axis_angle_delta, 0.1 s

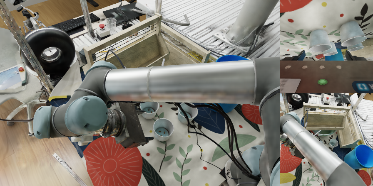R 353 172 105, -20 -75 -63, 91 -37 16, 102. Camera 130 399 705, 47 -40 -79, -63 -77 1

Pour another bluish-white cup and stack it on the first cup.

position: -2.8 -0.3 -1.7; rotation: -0.25 0.52 0.82 16.8; gripper: 10.2
